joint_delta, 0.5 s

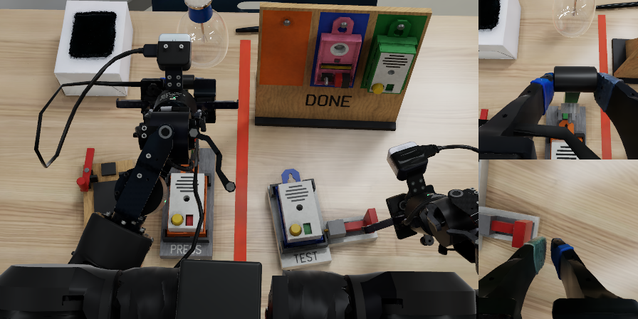R joints 16 71 -57 97 65 -9 -29, 253 -243 87, 40 13 -91, 34 -94 1, 3. L joints -20 -5 24 94 -4 25 60, 402 86 195, 77 1 -64, 1 -100 0, 34. Camera -99 -8 1012, 42 1 -91, 2 -100 0

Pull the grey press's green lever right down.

R500500500500500500500499 L476494507462470505471490
